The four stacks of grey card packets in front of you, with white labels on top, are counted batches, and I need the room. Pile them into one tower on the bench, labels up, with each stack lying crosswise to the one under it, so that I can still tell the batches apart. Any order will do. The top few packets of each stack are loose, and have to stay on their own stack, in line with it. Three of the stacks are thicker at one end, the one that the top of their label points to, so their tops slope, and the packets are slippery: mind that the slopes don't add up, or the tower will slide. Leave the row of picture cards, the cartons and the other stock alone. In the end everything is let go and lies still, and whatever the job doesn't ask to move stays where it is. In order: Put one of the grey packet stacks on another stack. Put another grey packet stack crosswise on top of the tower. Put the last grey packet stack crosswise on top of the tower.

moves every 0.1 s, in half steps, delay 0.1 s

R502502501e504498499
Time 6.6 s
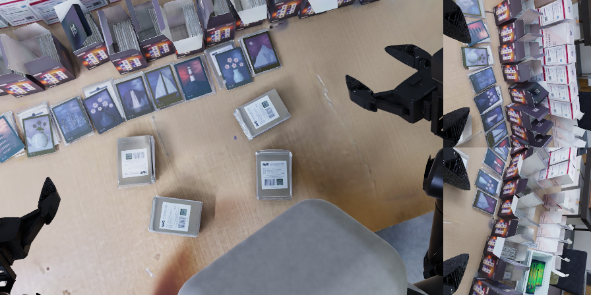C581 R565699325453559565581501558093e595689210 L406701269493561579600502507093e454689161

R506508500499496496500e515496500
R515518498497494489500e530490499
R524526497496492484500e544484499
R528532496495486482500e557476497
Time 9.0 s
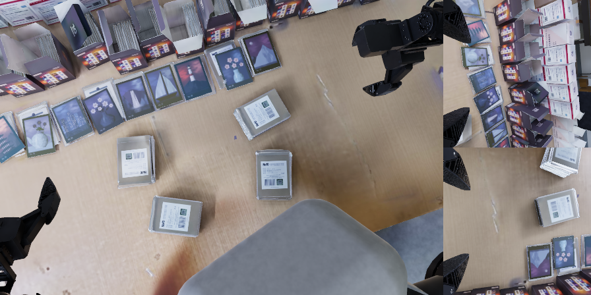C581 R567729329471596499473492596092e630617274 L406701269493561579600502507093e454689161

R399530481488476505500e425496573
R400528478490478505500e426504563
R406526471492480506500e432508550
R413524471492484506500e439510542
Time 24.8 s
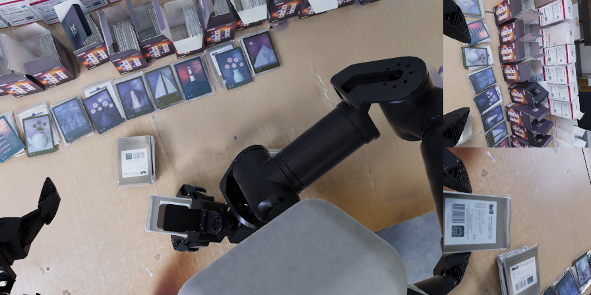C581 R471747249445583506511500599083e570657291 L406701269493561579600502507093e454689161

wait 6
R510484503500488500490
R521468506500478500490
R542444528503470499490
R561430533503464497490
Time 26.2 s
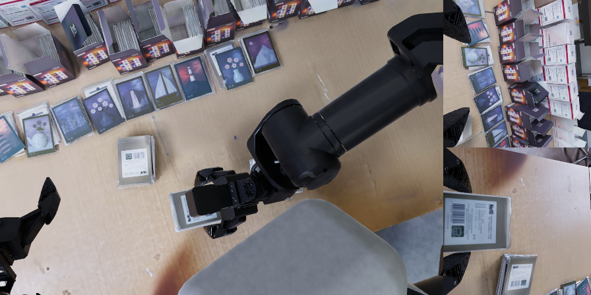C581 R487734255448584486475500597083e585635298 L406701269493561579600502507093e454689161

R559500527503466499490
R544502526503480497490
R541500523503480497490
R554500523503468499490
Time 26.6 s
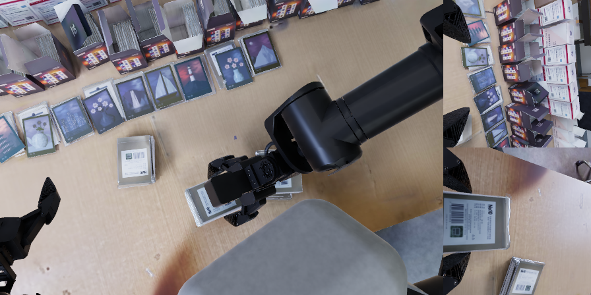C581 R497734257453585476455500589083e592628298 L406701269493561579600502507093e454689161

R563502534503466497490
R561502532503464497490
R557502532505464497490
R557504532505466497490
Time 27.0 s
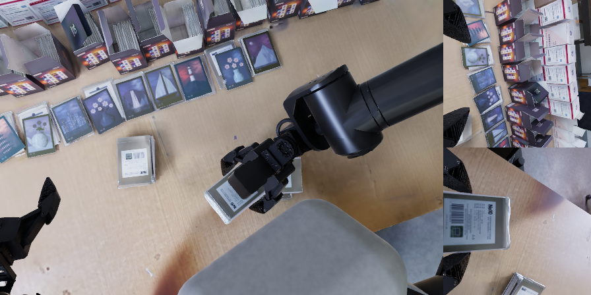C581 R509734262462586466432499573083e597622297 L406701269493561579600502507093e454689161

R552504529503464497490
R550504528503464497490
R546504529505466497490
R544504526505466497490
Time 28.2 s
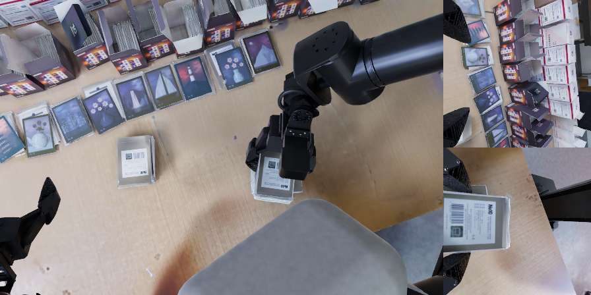C581 R528737270495589455400498507083e591617299 L406701269493561579600502507093e454689161

R506512506503486499490
R505512504501486498490
R503512503501486498490
R503508505503492499490
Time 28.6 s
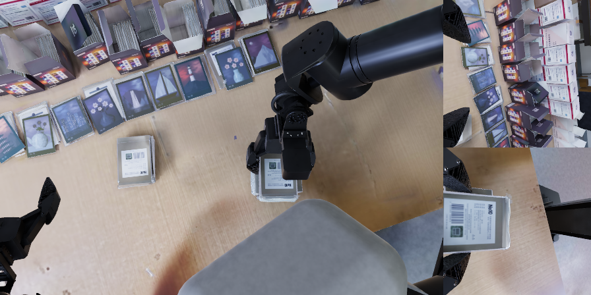C581 R529739271500589455400498496083e587619300 L406701269493561579600502507093e454689161

R501506503
R501508503
R501508503
R503506503
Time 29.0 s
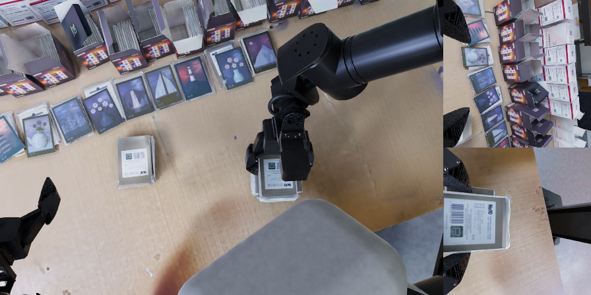C581 R529740271501590456400499495083e586619300 L406701269493561579600502507093e454689161

R501504503
hold
hold
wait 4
R502500501500500500514
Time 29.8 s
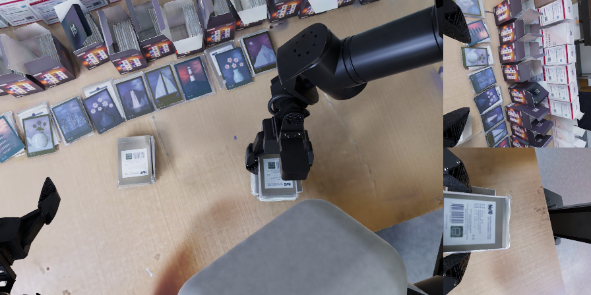C581 R529741271501590456400499495083e585620300 L406701269493561579600502507093e454689161

R502500501500500500510
R502500501500500500508
hold
hold
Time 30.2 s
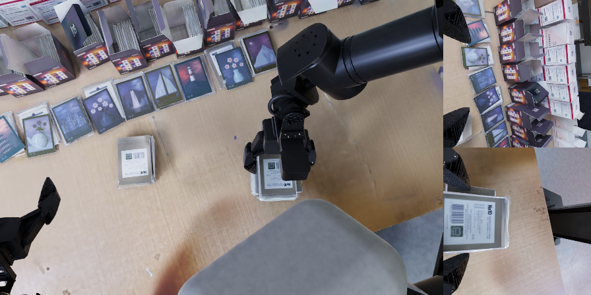C581 R529740271501590456400499495092e586619300 L406701269493561579600502507093e454689161

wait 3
R500488500
R501476498
R502448494
R505428491
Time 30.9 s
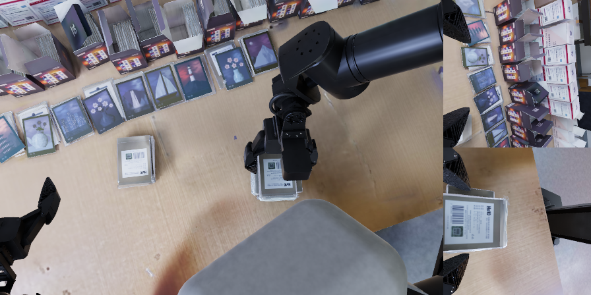C581 R530735270501590456400499495092e588616300 L406701269493561579600502507093e454689161

R512428502
R524438510
R545448522
R558452530
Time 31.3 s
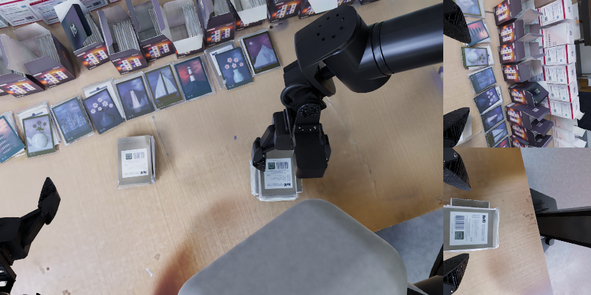C581 R534723271501590456400499495092e595608297 L406701269493561579600502507093e454689161

R571450543
R578446545
R580446552
R581446550501502498500
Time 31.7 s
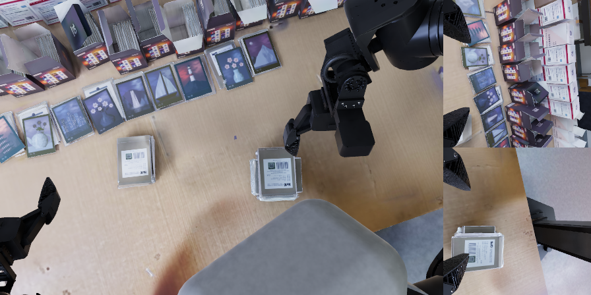C581 R551711280502589455400499494092e610603289 L406701269493561579600502507093e454689161

R579446550
R575446548
R562454542
R552462535
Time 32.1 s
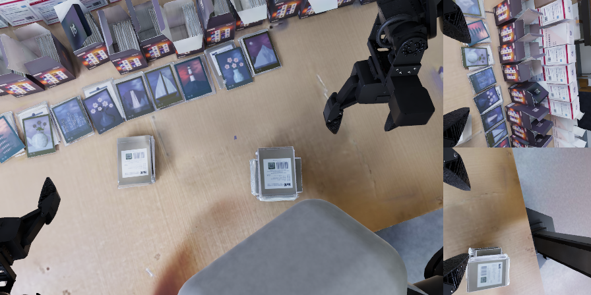C581 R565702287502589455400500494092e620601283 L406701269493561579600502507093e454689161

R535474523503500499500e522506482
R520484517
R505492506
R501498503
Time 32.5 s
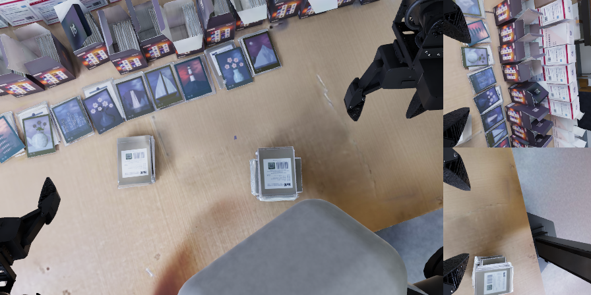C581 R572697292503590456400500494092e624602280 L406701269493561579600502507093e454689161

hold
hold
L498502499e497498497
L492506493496502505500e490492486
L481510486492504512500e479484473
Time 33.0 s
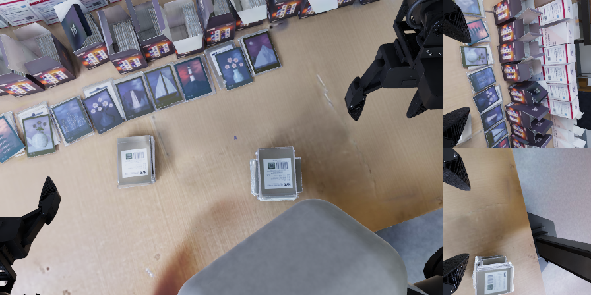C581 R572697292503590456400500494092e624602279 L406701269493561579600503506093e453687159

L474514482491506516500e471476460
L471518478490508520500e462464448
L468520475488508524500e452452439
L469518478488512526500e442440438
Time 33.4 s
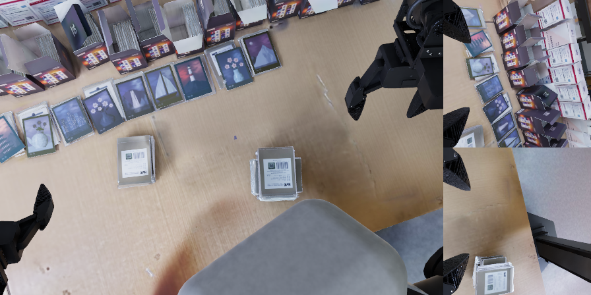C581 R572697292503590456400500494092e624602279 L401704266488564576598518501093e445680150

L472514481488516526500e434430442
L481512488488516526500e427418446
L491510495491518522500e422408455
L505508504494522519500e419398464
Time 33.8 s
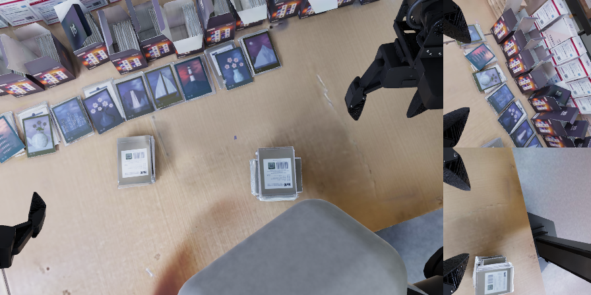C581 R572697292503590456400500494092e624602279 L397705264485566574594533490093e433667141

L515510511498520514500e416392480
L532510518500518508500e414392501
L543514522499516502500e414396521
L556516528501514496500e416404541
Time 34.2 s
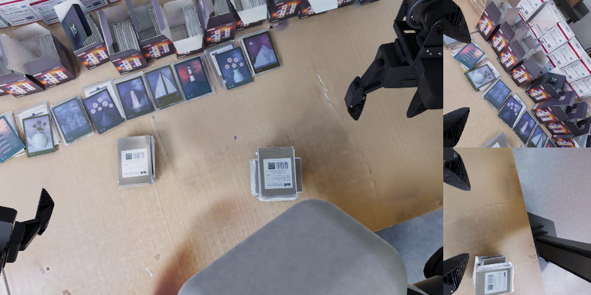C581 R572697292503590456400500494092e624602279 L404706269491564576589540477093e415644140

L565522528500510492500e421414559
L571528528498504487500e426428576
L575534527497498482500e435444589
L576540524498494480500e445462596
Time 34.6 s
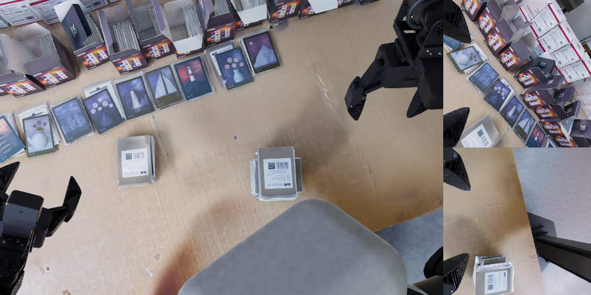C581 R572697292503590456400500494092e624602279 L417710276498563577592531477093e400630153

L576550513494488479500e455480599
L574560504488484477500e464496602
L573564500486482477500e474512599
L568566492485480481500e484524593
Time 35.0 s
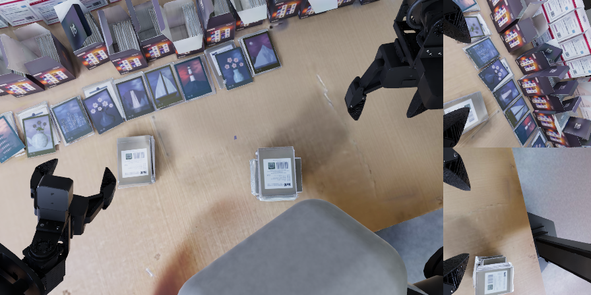C581 R572697292503590456400500494092e624602279 L432721278499568573598514488093e392628173

L565568480482478484500e493532584
L561568471479478485500e500538573
L556560469481480486500e504538562
L547552471482484490500e507534550
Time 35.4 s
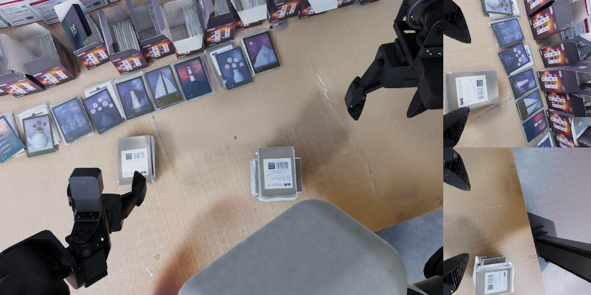C581 R572697292503590456400500494092e624602279 L442732274495576565600504502093e391633187

L539544470483488493500e509532538
L530530478489490495500e507524525
L516516488494494498500e506514514
L506508495e502506507
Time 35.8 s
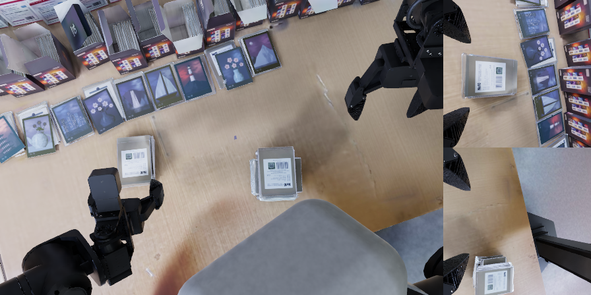C581 R572697292503590456400500494092e624602279 L449740269494582556599500511093e392638194

L500502500
hold
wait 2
L499512510
L497522522
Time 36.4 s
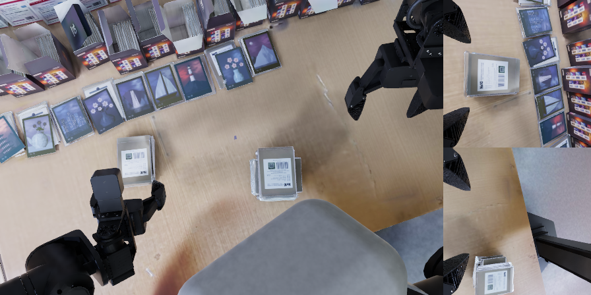C581 R572697292503590456400500494092e624602279 L449741269493583556599500512093e392639195

L498534527
L497536530
L496538526
L497534524
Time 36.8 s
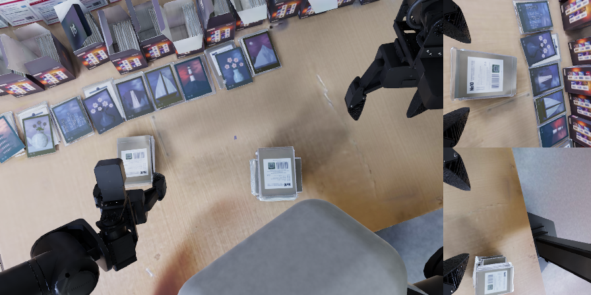C581 R572697292503590456400500494092e624602279 L448748275493583556599500511093e394643201

L498532520
L499528518
L499526516
L500522515
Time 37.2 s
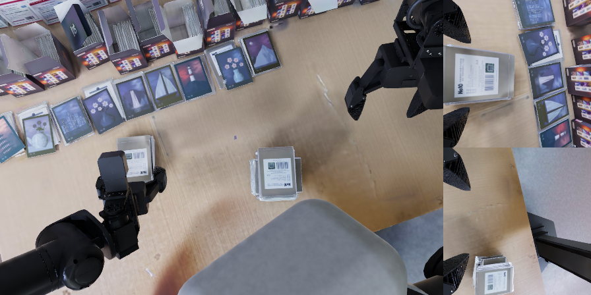C581 R572697292503590456400500494092e624602279 L448754279493583556599500511093e396646205

L498518512
L499516510
L500512508
L501508504
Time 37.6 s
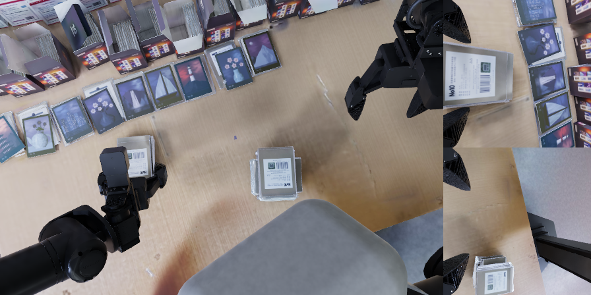C581 R572697292503590456400500494092e624602279 L447757281493583556599500511093e397647208

L501504503500500500473
L502502501498500499473
L502500501501500498478
L500500500500500500482
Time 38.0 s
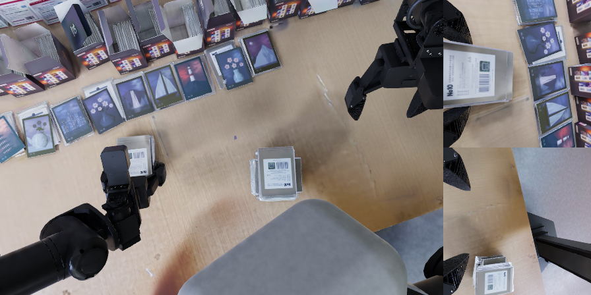C581 R572697292503590456400500494092e624602279 L448757281494583556599500511085e398648208

L498500499500500500482
L498500499500500500482
L500494500
L500486500
L499470502
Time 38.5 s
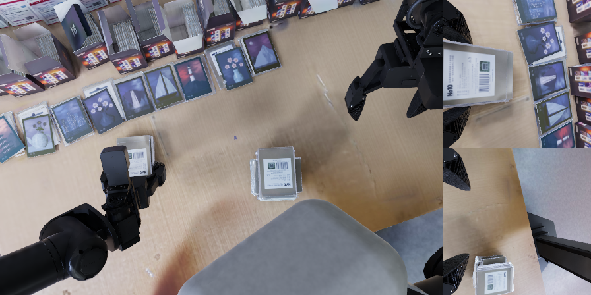C581 R572697292503590456400500494092e624602279 L448757281493583556599500511085e397647208

L499458502
L500452506
L500452506
L500470506
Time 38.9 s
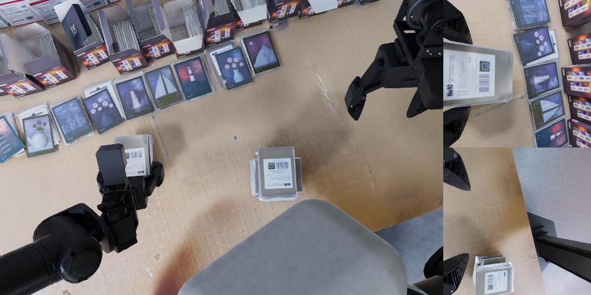C581 R572697292503590456400500494092e624602279 L447749281493583555599500511085e396644206

L501488504
L501496503
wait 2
L501496503
L501496503
hold
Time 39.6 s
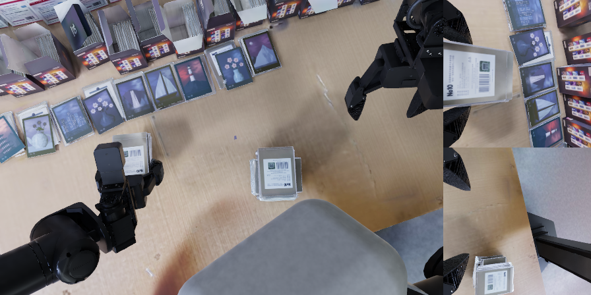C581 R572697292503590456400500494092e624602279 L448747281494583556599500511085e395642205

hold
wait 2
L509486499500508500490
L520472498500516500490
L544440499500522500490
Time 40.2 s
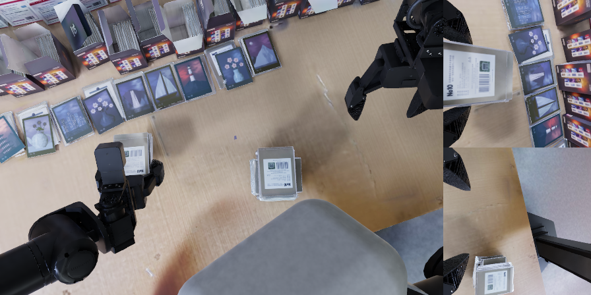C581 R572697292503590456400500494092e624602279 L450744281497583556600500506085e394640205

L562416496500528500490
L584412501503530499490
L590422501503530499490
L590450494501530498490
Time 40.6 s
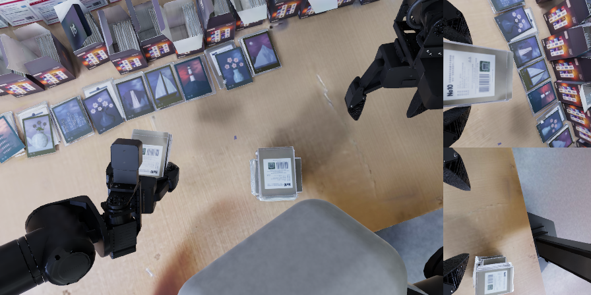C581 R572697292503590456400500494092e624602279 L462731279506584555599501488085e393636206

L578468497503528499490
L549486496500518500490
L553494498500520500490
L566500495500526500490
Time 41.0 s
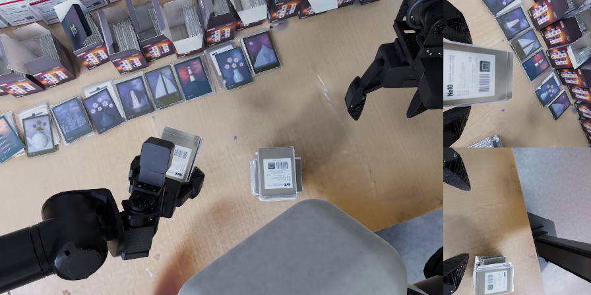C581 R572697292503590456400500494092e624602279 L476725278516583553596500471085e395634213

L549500498501518498490
L546498500500520500490
L559500497500526500490
L572498497501530498490
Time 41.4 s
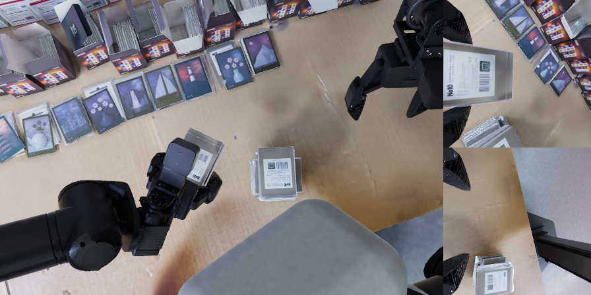C581 R572697292503590456400500494092e624602279 L489725277526583549589500454085e399635222

L566500495502530501490
L561500498502530501490
L562500496500530500490
L557500499500530500490
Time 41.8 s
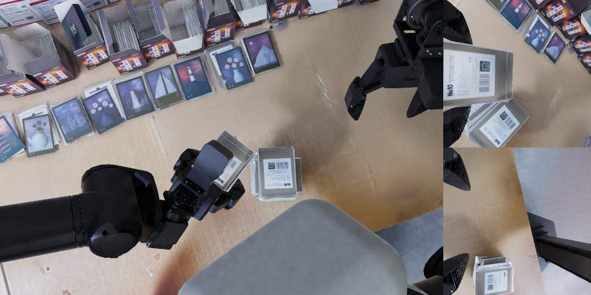C581 R572697292503590456400500494092e624602279 L502725275536584542577499436085e405634232

L557498499502530501490
L550498501502530501490
L551500499500530500490
L544500501502528501490
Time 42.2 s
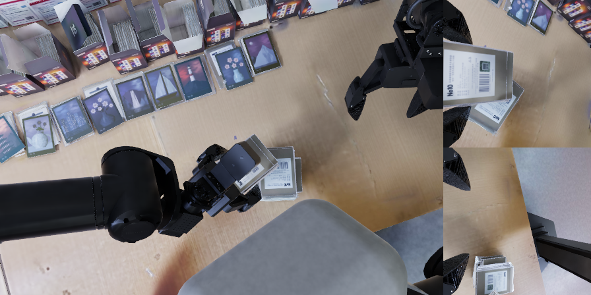C581 R572697292503590456400500494092e624602279 L513725274544584533560499420085e411632240

L544500499502530501490
L540500498499530502490
L537500501500530500490
L535502502502530501490
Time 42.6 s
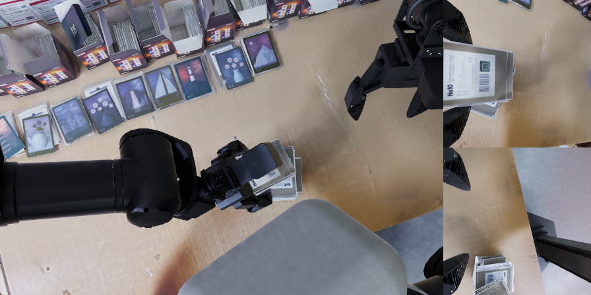C581 R572697292503590456400500494092e624602279 L522725273551583522541499409085e417630247

L529506501501528503490
L526510498500528500490
L519514500500528500490
L510512501499516502490
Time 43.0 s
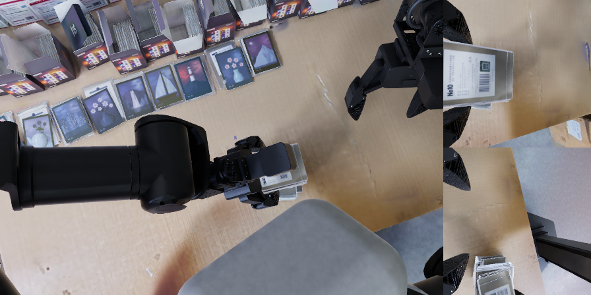C581 R572697292503590456400500494092e624602279 L527726273554583513523500403085e422628251

L508512500500516500490
L507514498500522500490
L502514501499516502490
L502512501500510500490
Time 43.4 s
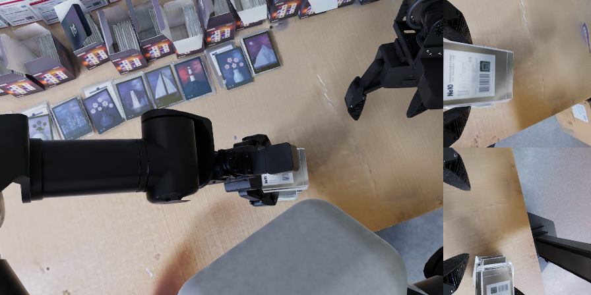C581 R572697292503590456400500494092e624602279 L528728273554584505509500400085e425627253

L502512501500508500490
L501512498499506502490
L501510498
L501510498e497518495
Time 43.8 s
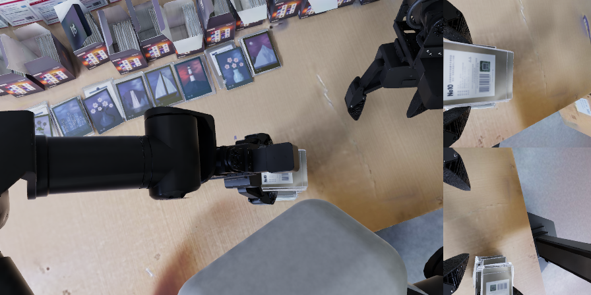C581 R572697292503590456400500494092e624602279 L529730273554584503504500400085e426627253

L501510498e495520494
L503506499
hold
hold
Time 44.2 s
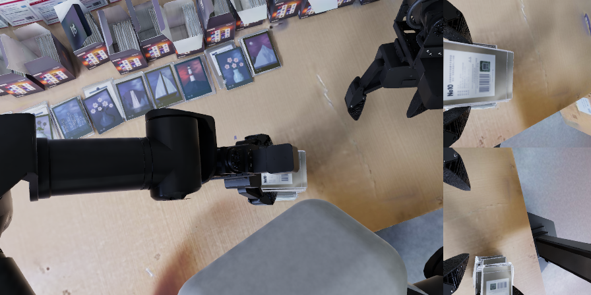C581 R572697292503590456400500494092e624602279 L529731273554584503504500400085e426629253

hold
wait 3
L501500498501500498514
L501500498501500498508
L499500497498500499507
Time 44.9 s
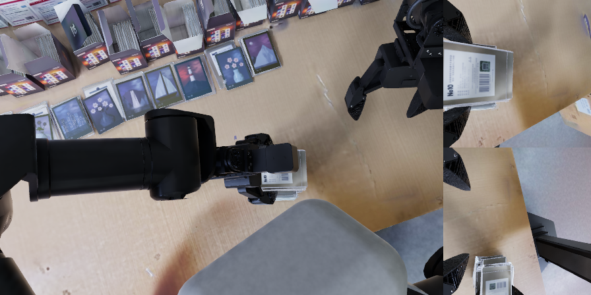C581 R572697292503590456400500494092e624602279 L529731273555584503504501400088e426630253

hold
hold
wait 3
L500480500
L500458500
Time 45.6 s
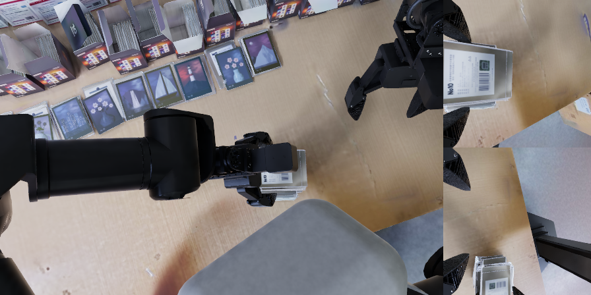C581 R572697292503590456400500494092e624602279 L529730272555584502505499400092e425628252

L494426498
L485408493
L457414483
L432432470
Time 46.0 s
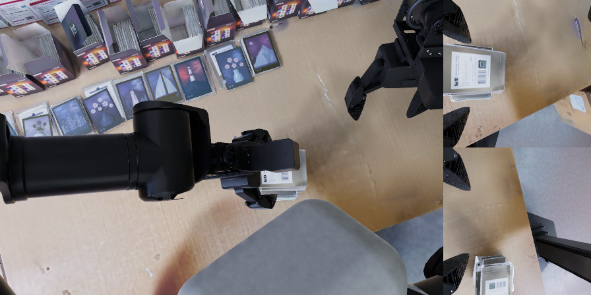C581 R572697292503590456400500494092e624602279 L525714270555583502504499400092e419619249

L430454470
L446468477
L460478481
L467482486
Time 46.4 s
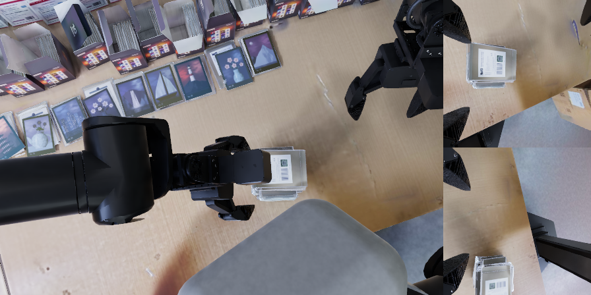C581 R572697292503590456400500494092e624602279 L514706265555583502504499400092e409612240

L473486487
L478490491
L487496494
L482492490
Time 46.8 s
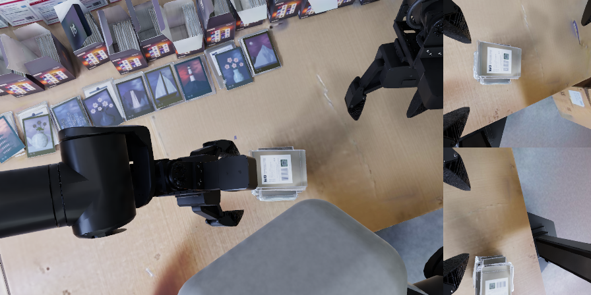C581 R572697292503590456400500494092e624602279 L510704264555583502505500400092e405610235

L471484485
L478490491
L492498498
L499502497
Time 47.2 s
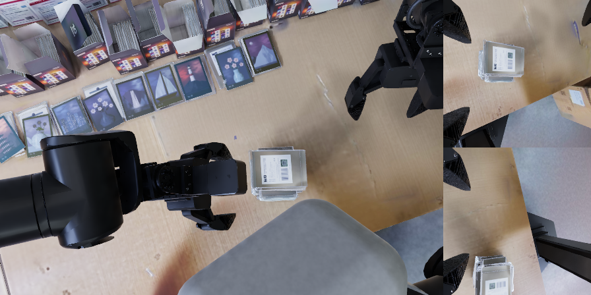C581 R572697292503590456400500494092e624602279 L506702262555583502505500400092e403609231

hold
hold
hold
hold
